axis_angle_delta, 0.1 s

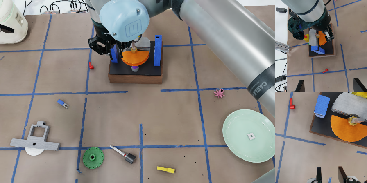R 560 66 267, 0 0 -100, 27 -96 0, 30. L 520 255 491, 30 -41 -86, -93 7 -35, 81. Camera 177 -28 802, 42 4 -91, -1 -100 -5

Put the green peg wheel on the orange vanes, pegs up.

right position: -8.8 6.3 -7.3; rotation: 0.00 0.00 1.00 8.8; gripper: 3.0
left position: 0.0 0.0 0.0; rotation: -0.04 -0.95 0.31 0.1; gripper: 8.1
